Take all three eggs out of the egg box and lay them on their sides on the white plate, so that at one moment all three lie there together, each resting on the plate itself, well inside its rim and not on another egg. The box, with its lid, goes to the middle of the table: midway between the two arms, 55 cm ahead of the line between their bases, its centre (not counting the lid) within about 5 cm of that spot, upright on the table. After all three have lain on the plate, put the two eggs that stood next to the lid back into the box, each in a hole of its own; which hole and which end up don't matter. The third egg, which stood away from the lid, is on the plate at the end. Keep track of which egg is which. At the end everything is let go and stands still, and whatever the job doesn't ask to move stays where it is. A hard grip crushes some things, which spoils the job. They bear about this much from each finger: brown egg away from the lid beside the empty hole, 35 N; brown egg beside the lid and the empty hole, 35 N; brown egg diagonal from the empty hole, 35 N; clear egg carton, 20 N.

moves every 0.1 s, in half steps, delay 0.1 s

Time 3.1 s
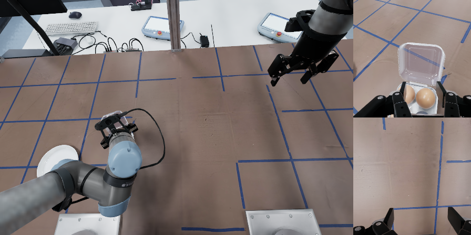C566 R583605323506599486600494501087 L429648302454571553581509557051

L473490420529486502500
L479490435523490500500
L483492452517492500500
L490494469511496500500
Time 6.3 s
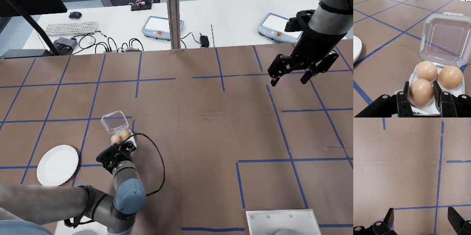C566 R583605323506599486600494501087 L424662289450561561577500563041

L500500500500500500491
L501496503498502499491
L501488504496504501490
L502474507490506498490
L500460506485508499490
L501446503480510497490
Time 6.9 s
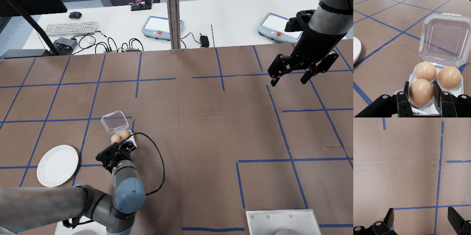C566 R583605323506599486600494501087 L425660289451563560578501562041

L499436497477512498490
L497432490476512496490
L495434483476512496490
L497442480480512497490
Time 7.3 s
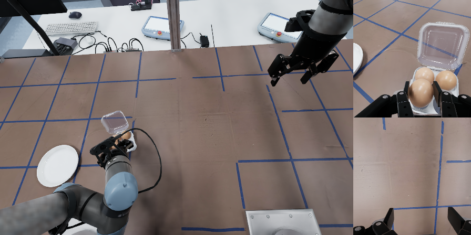C566 R583605323506599486600494501087 L425654289454569557581506558041

L496454482484508496490
L497470486490506498490
L499482491494504498490
L499490496
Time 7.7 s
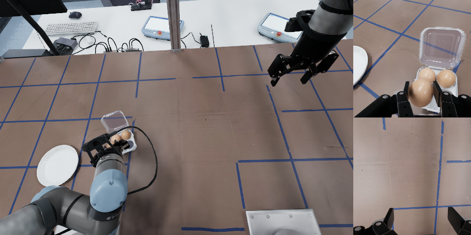C566 R583605323506599486600494501087 L424648287457573553583509554041

L499494497
hold
hold
hold
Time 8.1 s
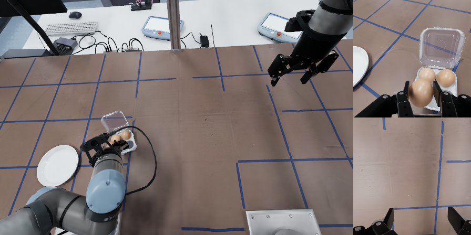C566 R583605323506599486600494501087 L424647287458574553584509554041

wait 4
L497502503497500501490
L487506506492502505490
L473514509481504510490
L457522514470506517490
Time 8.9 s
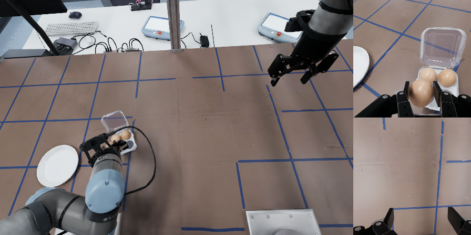C566 R583605323506599486600494501087 L423647286458574552584510553041

L437532516456510520490
L418540515444514525490
L400544513431518526490
L385546506421522525490
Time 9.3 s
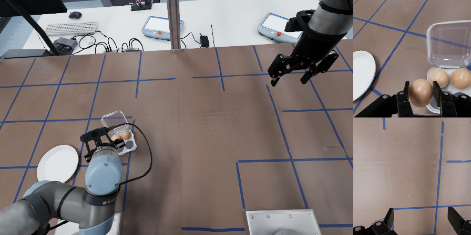C566 R583605323506599486600494501087 L417651288453578541584525547041

L374546497410524519490
L364544487404526514490
L358540475399530504490
L357532461395530496490
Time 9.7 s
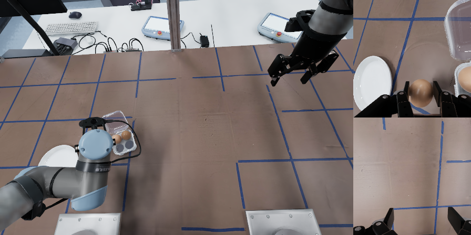C566 R583605323506599486600494501087 L402656288448584517584547526041

L359524449395532486490
L365516439398532476490
L372506431403530467490
L382498426408528461490
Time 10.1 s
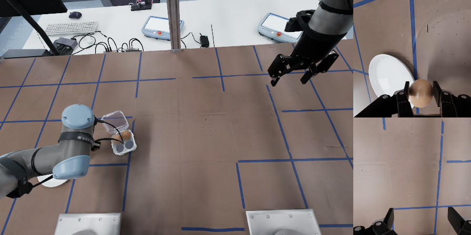C566 R583605323506599486600494501087 L385660283452586486587548493041

L394492423416526455490
L408486424426522452490
L421482429437520452490
L436482436448516456490
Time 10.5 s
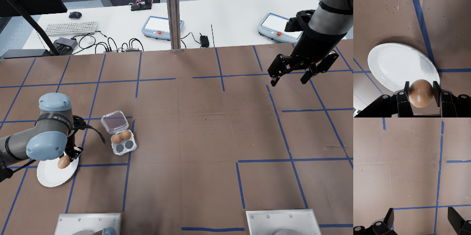C566 R583605323506599486600494501087 L372659273463584459592526470041

L451482448460512462490
L465486462472508473490
L479490475483506483490
L488494487491504490490
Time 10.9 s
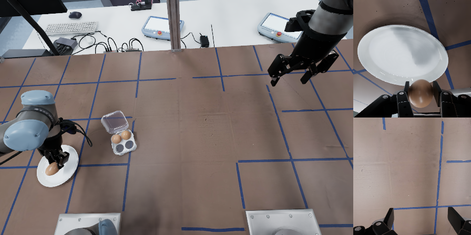C566 R583605323506599486600494501087 L365657267474580446592504462041

L494496494496502494490
L496498499
hold
hold
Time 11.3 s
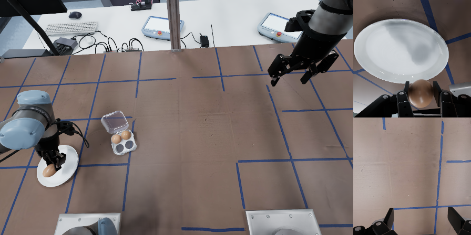C566 R583605323506599486600494501087 L364657265476579444592500461041

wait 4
L499528502
L496576501
L496600499
L498588495
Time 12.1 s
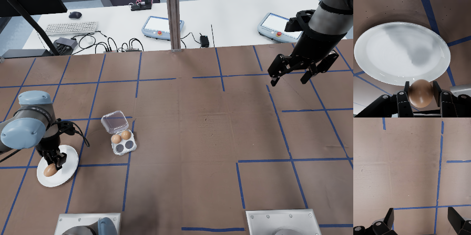C566 R583605323506599486600494501087 L364660266476579444592500461041

L499564496
L499536496
L501518496
L501508498
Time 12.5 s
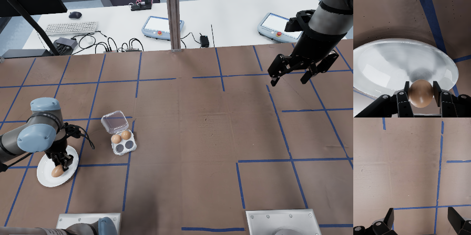C566 R583605323506599486600494501087 L363669266476579444592500461041

L501504498
hold
hold
hold
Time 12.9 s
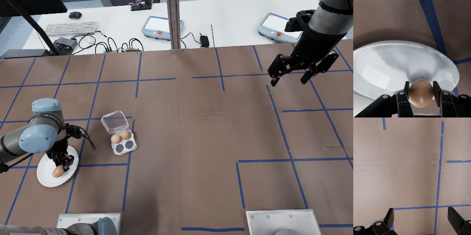C566 R583605323506599486600494501087 L363670266476579444592500461041

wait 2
L500498500500500500514
L500498500500500500511
L500498500500500500511
L500498500500500500511
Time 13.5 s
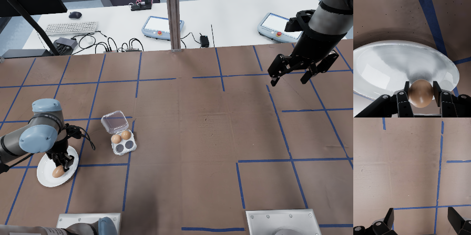C566 R583605323506599486600494501087 L363670265476579444592500461043

L500498500500500500507
hold
hold
hold
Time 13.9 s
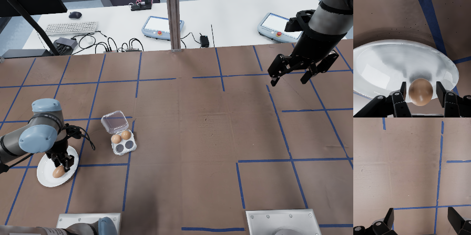C566 R583605323506599486600494501087 L364669265476579444592500461052

L501492503505498498500
L509472505519498488500
L520444509540498478500
L529422515557500472500
L533410520566502471500
L529420521559504477500
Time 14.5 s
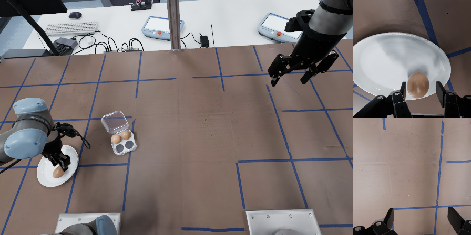C566 R583605323506599486600494501087 L365664266483587455592498461052

L520442516542504483500
L513464511527504491500
L507482505515502495500
L504492501507502498500
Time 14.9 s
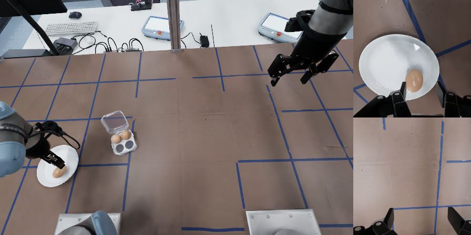C566 R583605323506599486600494501087 L368656269490596473592499460052

hold
hold
hold
L505506504503498499500
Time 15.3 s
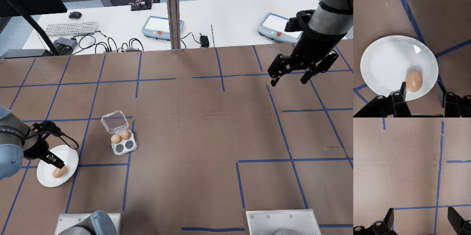C566 R583605323506599486600494501087 L368655269490596476591499459052

L516518514510496495500
L535532532523494489500
L558546553536492483500
L582554574551490476500
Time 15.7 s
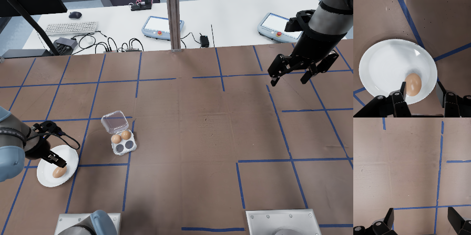C566 R583605323506599486600494501087 L370657270492598480592499460052

L605554593566490471500
L623542606576492466500
L638522613586494463500
L649496611591498460500
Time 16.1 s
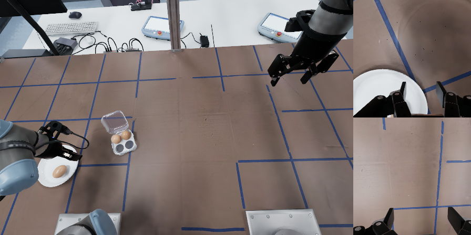C566 R583605323506599486600494501087 L382663281504600505593498463052

L656468603593502461500
L659440589593506461500
L658418570588510463500
L652406550582514468500
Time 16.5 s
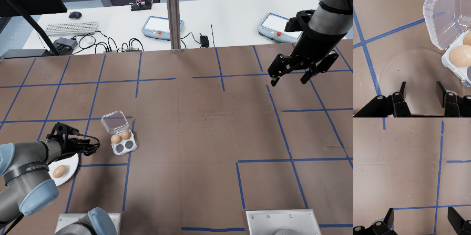C566 R583605323506599486600494501087 L400661294519589542593497463052

L638402530571514473500
L616412514559514479500
L587430506542510483500
L557454501527508491500
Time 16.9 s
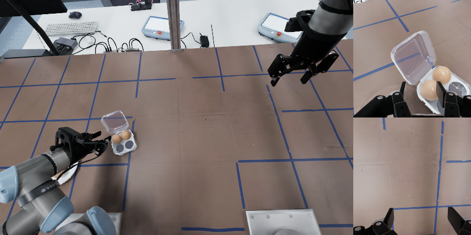C566 R583605323506599486600494501087 L417650299532569565590499457052

L532472499515504495500
L517486500508502496500
L506494500
hold
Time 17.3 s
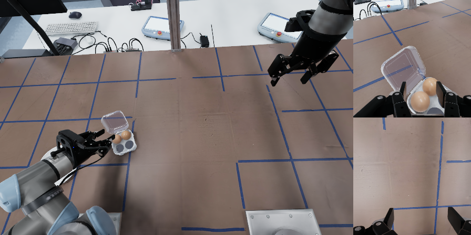C566 R583605323506599486600494501087 L422645299536562570589500454052

hold
hold
hold
hold
